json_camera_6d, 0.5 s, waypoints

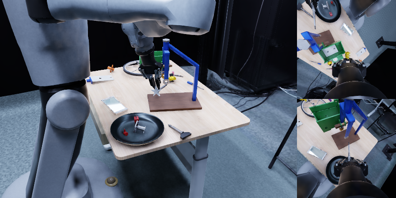R 35 -40 1013, 26 74 61, 90 5 -44, 14. L -37 -267 1207, -19 69 69, -92 -36 11, 16. Camera 628, -1 -87 -49
{"right": {"position": [0.035, -0.040, 1.013], "rotation": [0.353, -0.666, 0.657, 0.899, 0.046, -0.436], "gripper": 0.014}, "left": {"position": [-0.037, -0.267, 1.207], "rotation": [-0.328, 0.622, -0.711, -0.925, -0.365, 0.108], "gripper": 0.016}}

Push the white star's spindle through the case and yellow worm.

{"right": {"position": [0.005, -0.080, 1.051], "rotation": [-0.045, -0.759, 0.650, 0.942, -0.248, -0.224], "gripper": 0.000}, "left": {"position": [-0.017, -0.235, 1.185], "rotation": [0.005, 0.667, -0.745, -0.934, -0.264, -0.242], "gripper": 0.001}}
